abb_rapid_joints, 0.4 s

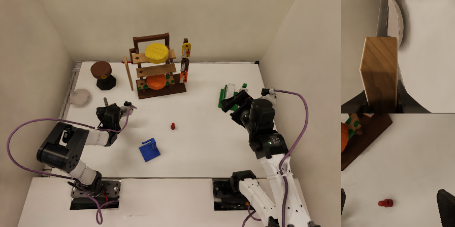R joints 8 42 51 -33 4 43, 266 -256 279, 90 6 -43, -23 -77 -59, 82. L joints -18 91 24 38 -39 62, 360 327 98, 85 38 -36, -26 -29 -92, 15. Camera -166 -8 964, 50 -1 -86, 0 -100 1
T_ROB_R: MoveAbsJ [8.1,42.1,50.5,-33.5,4.1,42.9], vmax, fine, tool0;
T_ROB_R: g_MoveTo 82.4;
T_ROB_L: MoveAbsJ [-18.1,91.0,24.5,38.2,-38.7,62.3], vmax, fine, tool0;
T_ROB_L: g_MoveTo 14.6;

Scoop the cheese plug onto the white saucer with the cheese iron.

T_ROB_L: MoveAbsJ [-7.4,107.3,23.8,76.1,-19.3,86.9], vmax, fine, tool0;
T_ROB_L: g_MoveTo 0.0;
